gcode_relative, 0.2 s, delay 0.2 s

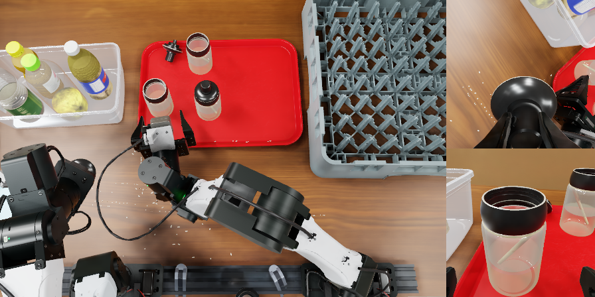R 360 160 72, 98 15 -14, 15 -99 1, 90. L 192 295 193, 54 13 -83, 74 -55 39, 21. Camera 18 5 889, 31 1 -95, -1 -100 -2

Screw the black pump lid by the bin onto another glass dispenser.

T1 G91 G1 X-0.5 Y0.1 Z1.2 A0.0 B0.0 C0.0 S90.2
T2 G91 G1 X0.0 Y0.0 Z0.0 A0.0 B0.0 C0.0 S0.0
